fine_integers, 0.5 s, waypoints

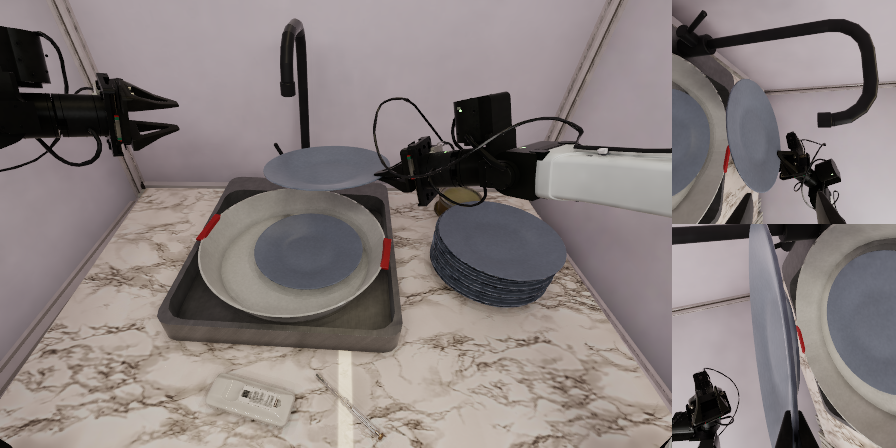R 437 -84 247, 49 78 -39, -30 -28 -91, 3. L 440 264 348, 56 -80 -21, 3 -24 97, 38. Camera -79 1 563, 77 -1 -64, 0 -100 2
43737,-8408,24730,-18797,6483,-2959,297,44046,26424,34847,17617,4475,5230,3757

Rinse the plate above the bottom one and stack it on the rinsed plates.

38776,-24420,27730,-17508,7604,-5452,0,42842,27821,32047,18287,5591,4280,3800
